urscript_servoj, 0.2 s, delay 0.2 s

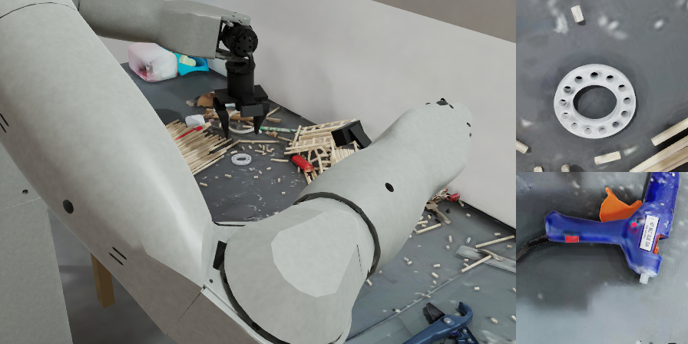R joints -17 -59 30 100 -5 -8 78, 476 -284 159, -9 57 -82, 99 16 0, 46. L joints 48 42 -68 -85 -26 20 79, 591 189 72, 0 0 -100, -94 35 0, 65. Camera -136 -877 703, 51 70 -49, 81 -59 0
servoj([-0.2884, -1.0345, 0.5216, 1.7455, -0.0889, -0.1450, 1.3604]) # right
rq_move(125) # right
servoj([0.8291, 0.7374, -1.1856, -1.4870, -0.4617, 0.3506, 1.3718]) # left
rq_move(72) # left

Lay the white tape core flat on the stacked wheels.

servoj([-0.2824, -1.0351, 0.5225, 1.7467, -0.0873, -0.1375, 1.3551]) # right
rq_move(124) # right
servoj([0.8289, 0.7322, -1.1922, -1.4827, -0.4660, 0.3419, 1.3715]) # left
